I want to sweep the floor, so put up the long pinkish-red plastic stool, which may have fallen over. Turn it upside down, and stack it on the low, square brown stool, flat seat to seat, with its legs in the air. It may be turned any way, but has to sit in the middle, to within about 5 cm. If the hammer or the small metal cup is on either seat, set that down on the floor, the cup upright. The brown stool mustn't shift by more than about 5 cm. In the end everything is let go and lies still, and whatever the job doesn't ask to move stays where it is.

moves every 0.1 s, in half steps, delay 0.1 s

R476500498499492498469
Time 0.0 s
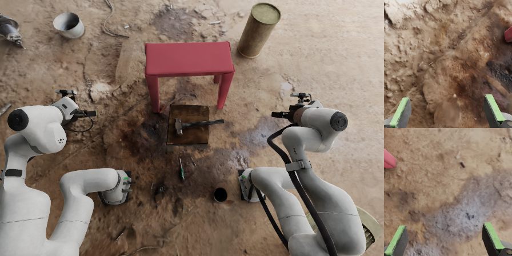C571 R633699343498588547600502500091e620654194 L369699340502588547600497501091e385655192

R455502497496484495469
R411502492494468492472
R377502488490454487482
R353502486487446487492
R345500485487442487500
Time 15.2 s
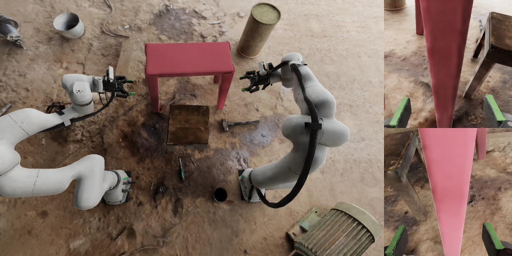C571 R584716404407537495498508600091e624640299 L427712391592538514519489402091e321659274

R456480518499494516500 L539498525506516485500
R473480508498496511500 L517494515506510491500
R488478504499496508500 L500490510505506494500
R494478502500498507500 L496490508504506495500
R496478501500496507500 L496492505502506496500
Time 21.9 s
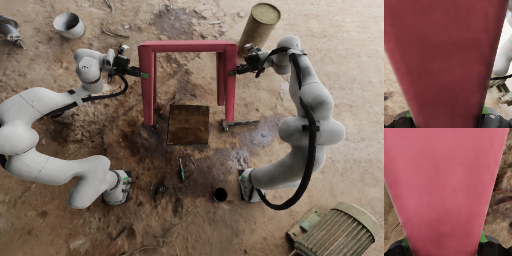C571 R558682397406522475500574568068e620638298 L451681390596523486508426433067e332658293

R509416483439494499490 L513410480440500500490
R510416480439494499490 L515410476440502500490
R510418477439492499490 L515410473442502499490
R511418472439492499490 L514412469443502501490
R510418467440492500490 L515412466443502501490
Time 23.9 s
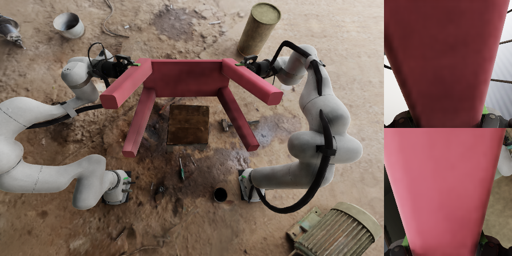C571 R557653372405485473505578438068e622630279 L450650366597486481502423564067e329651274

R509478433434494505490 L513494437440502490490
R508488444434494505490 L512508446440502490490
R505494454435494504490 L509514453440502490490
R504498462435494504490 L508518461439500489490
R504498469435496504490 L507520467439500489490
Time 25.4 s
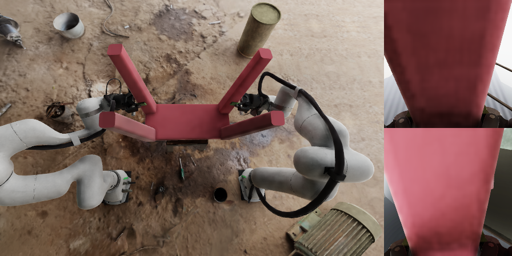C571 R557682357404473497504495400067e622627266 L451679353596472503498505600067e323653261

R507504515492494509490 L508524501494500492490
R507500515496492508490 L510518503497500492490
R507498512496492508490 L508514501498500494490
R507496512499492508490 L509514498500502493490
R506498511498492507490 L507512500498502494490
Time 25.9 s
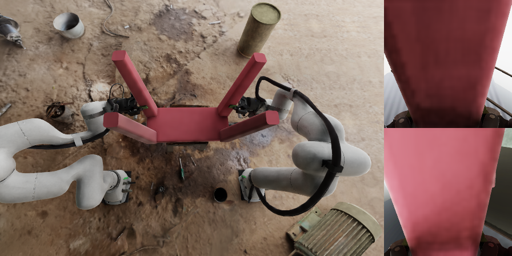C571 R557689357404472499503491400067e622628270 L451687354596471505498509600067e322655265

R506506511498492507490 L507520500
R506506511498492507490 L507520500
R506506511498492507490 L508520501
R504506512495490506490 L508520501
R504506512496490505490 L507522502
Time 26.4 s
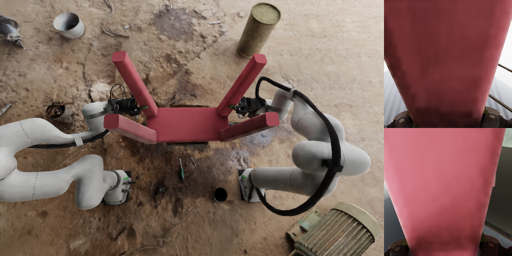C571 R558689357404471499503492400067e622628271 L451687353595468504498508600067e322656266

R504506512496490505490 L507522502
R504506512496490505490 L506522501
R504506512496490505490 L506522501
R504506512496490505490 L506522501
R502504506497496502514 L503510500498500501514
R500500500500500500513 L500500500500500500513
R500502500500500500524 L500500500500500500524
R502494499498498501518 L500500500500500500517
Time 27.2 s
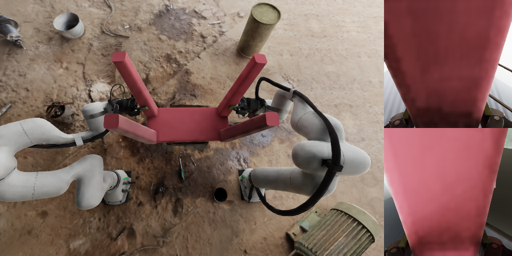C571 R557691357404473500502493400082e622628271 L451687353595468504498508600082e322656266

R503482500498496504509 L500500500500500500509
R505474504496494505500
R505472504496494505500
R505472504496494505500
R505472504496494505500
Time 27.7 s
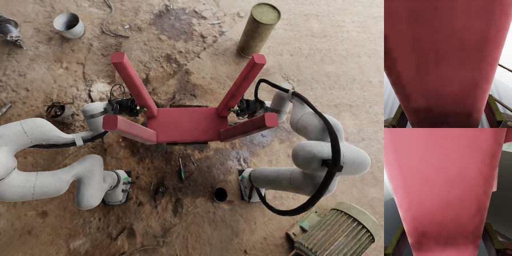C571 R557692357404473501501493400091e622628271 L451687353595468504498508600091e322655266

R505476504496494505500
R507482502496496505500
R507490502
R521502501 L481502502
R534510502 L466508501
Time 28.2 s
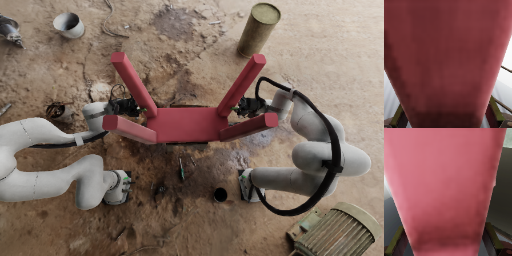C571 R558688357404471499503492400091e622628271 L451687353595468504498509600091e323654265

R564524501 L436518499
R587536499 L411532492
R608544500 L395540487
R615548503 L388542482
R597546502 L407536480
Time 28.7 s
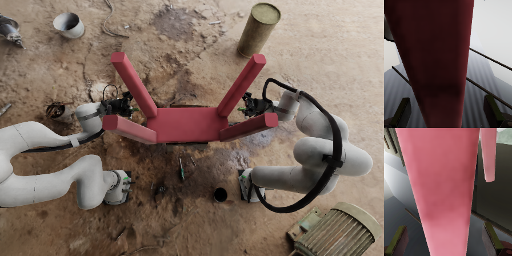C571 R573691357404471501502490401091e625629274 L435691355595468506496507600091e321655260

R578542501504496499500 L426530479497506500500
R544532499506496498500 L458520482497506500500
R522526499506496498500 L483512485497506500500
R506520495506496498500 L497506487497506500500
R502516493506496498500 L503504488497508500500
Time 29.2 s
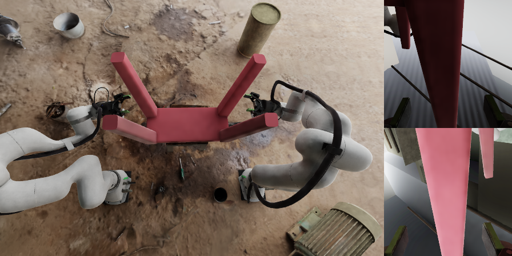C571 R583695358404470501502489401091e628630279 L426694354594468507495507600091e320656254

R501516492506496498500 L503504488498508501500
R501516492506496498500 L502504489498506501500
R502514496 L501502492
R502510499 L499500496
R498506501
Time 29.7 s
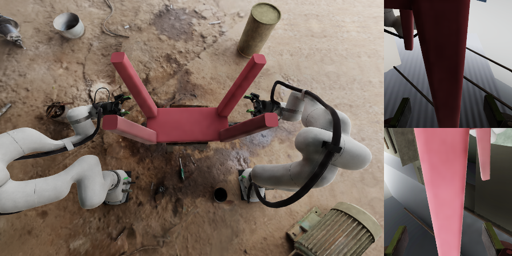C571 R583696357404471499503492400091e628631280 L426695352595469505498508600091e320656254

hold
R497498500
R497498500
hold
L504502502
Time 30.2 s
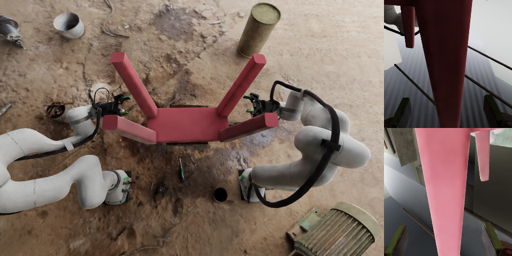C571 R583697358404471499504492400091e628631281 L426694352594468504498507600091e319657254

L504504502
L502504503
L502504503
hold
hold
hold
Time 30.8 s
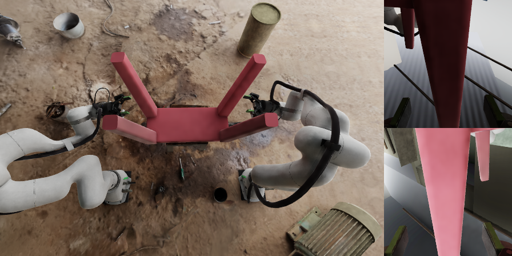C571 R583697358404471499504492400091e628631281 L426695352595468504498508600091e319658254

hold
hold
hold
hold
hold
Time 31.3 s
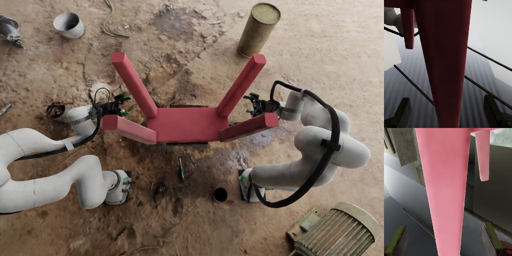C571 R583697358404471499504492400091e628631281 L426695352595468504498508600091e319658254

hold
hold
hold
hold
hold
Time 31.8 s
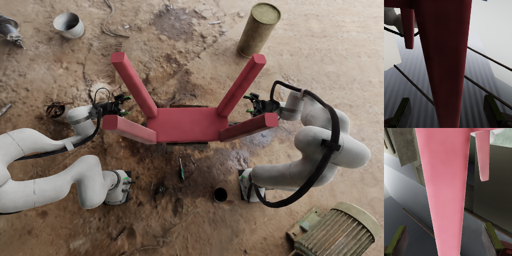C571 R583697358404471499504492400091e628631281 L426695352595468504498508600091e319658254

hold
hold
hold
hold
hold
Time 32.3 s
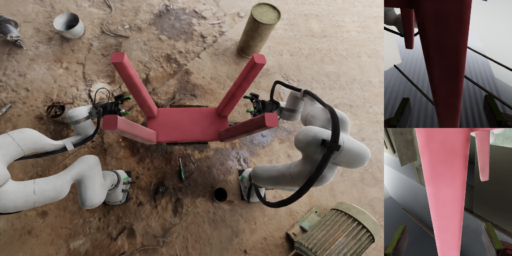C571 R583697358404471499504492400091e628631281 L426695352595468504498508600091e319658254

done
